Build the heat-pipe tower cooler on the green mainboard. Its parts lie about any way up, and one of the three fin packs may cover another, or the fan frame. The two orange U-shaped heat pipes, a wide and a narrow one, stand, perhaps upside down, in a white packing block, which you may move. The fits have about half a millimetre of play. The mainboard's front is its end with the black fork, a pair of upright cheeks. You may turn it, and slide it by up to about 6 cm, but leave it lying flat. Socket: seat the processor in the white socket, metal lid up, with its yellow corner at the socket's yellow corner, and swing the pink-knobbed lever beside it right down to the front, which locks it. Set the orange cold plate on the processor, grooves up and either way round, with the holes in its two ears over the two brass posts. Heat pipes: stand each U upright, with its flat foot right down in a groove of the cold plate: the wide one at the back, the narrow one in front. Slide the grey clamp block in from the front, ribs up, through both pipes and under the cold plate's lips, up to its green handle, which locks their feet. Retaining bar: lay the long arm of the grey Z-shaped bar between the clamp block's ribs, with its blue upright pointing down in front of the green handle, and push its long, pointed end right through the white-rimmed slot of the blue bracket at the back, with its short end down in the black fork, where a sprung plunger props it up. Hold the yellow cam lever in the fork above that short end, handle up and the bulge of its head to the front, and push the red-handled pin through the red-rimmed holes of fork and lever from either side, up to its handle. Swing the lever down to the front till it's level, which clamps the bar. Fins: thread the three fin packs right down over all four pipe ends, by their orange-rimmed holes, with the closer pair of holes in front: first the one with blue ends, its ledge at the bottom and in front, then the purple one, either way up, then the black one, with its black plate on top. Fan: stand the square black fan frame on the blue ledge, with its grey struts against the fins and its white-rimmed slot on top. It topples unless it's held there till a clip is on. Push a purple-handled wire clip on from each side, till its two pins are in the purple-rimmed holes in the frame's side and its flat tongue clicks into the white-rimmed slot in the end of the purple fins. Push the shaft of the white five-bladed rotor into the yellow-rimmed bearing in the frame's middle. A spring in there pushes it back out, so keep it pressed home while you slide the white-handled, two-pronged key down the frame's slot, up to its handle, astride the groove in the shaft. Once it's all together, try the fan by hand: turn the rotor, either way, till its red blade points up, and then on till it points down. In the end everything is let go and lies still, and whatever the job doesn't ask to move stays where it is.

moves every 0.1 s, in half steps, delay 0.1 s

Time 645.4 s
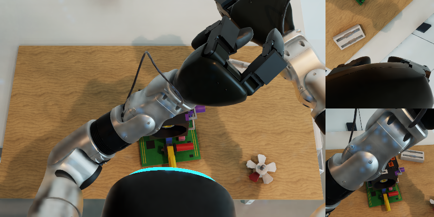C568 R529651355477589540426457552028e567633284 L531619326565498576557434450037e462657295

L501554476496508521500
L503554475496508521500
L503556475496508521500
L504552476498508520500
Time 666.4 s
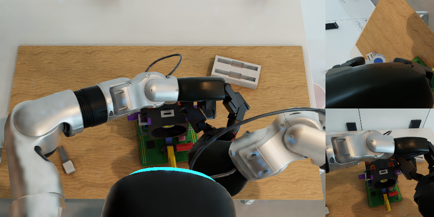C568 R528663299545576547444565450030e571621279 L525665308544543421587501550004e454637302

R498498501500498500472
R496498498501498502482
R496498498501498502482
R496498498501498502482
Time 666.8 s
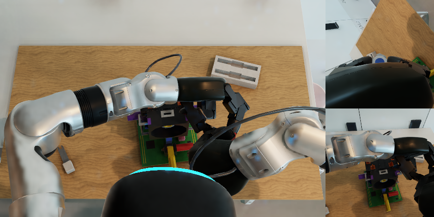C568 R528663299545575547444566450023e571621279 L525665308544543421587501550004e453637302

hold
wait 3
L500500500500500500531
L501500502500500500531
L500500500500500500523
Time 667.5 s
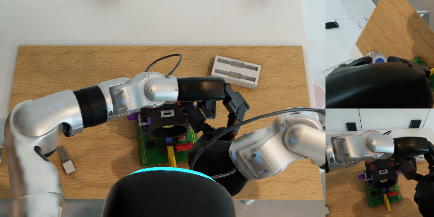C568 R527663299544576548443565449023e571621279 L525665308545543421587501550014e453637302

R504502502 L500500500500500500515
R506502501 L500500500500500500511
R503502500 L500500500500500500508
L500500500500500500506
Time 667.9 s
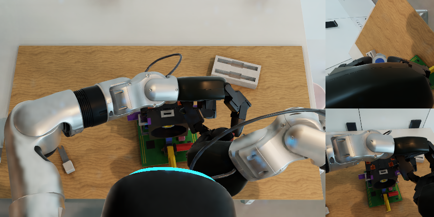C568 R527663299544576548443565449023e571621279 L525665308545543421587501550023e453637302

L500500500500500500505
L500500500500500500505
L500500500500500500505
L495496507500500500505
L492494512500500500505
L487488523
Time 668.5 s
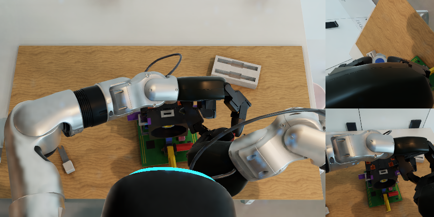C568 R528663299544575548444565450023e571621279 L525665309544543421587501549025e453637302

L485482530
L485482530
L489486519
L492488516
